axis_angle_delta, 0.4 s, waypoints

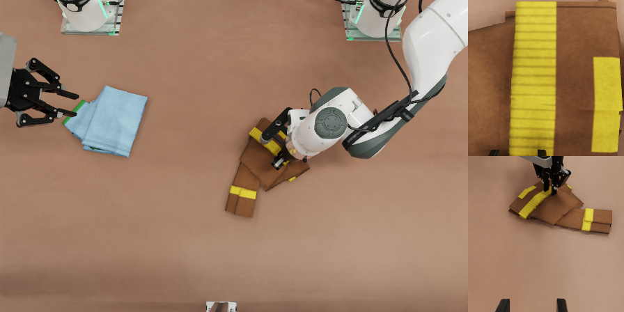R 552 -319 399, -8 66 -75, 99 -1 -12, 37. L 535 167 38, -12 -18 -98, -74 67 -3, 30. Camera 873 28 1040, -32 -1 -95, -2 100 0

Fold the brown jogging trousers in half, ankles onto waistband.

right position: 0.0 0.0 0.0; rotation: 0.61 0.54 0.57 0.5; gripper: 3.6
left position: 0.3 0.0 0.1; rotation: 0.02 -0.95 0.31 0.3; gripper: 3.0
